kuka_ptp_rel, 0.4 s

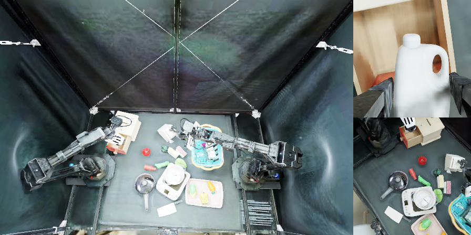R joints -20 -12 23 2 24 -2, 147 -23 263, 25 76 -59, -95 32 1, 0. L joints 42 -38 46 7 68 -29, 149 340 160, 22 -8 -97, -36 -93 0, 41. Camera -223 -1 1229, 45 -1 -89, 2 -100 2

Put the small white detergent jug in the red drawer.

R: GRIP(0.5)
L: PTP_REL {A1 2.77, A2 0.25, A3 0.10, A4 0.41, A5 -0.82, A6 -1.21}
L: GRIP(0.0)
